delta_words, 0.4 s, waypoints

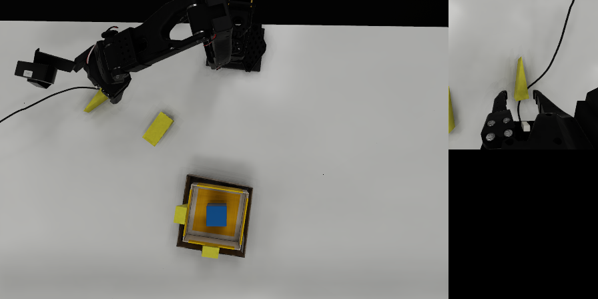R -207 700 116, -40 91 -11, -66 -21 72, 34. Camera 738, 1 100 2, 100 -1 0

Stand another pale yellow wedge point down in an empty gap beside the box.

R left 2 down 14 near 3 ccw 1 tipright 1 close 28
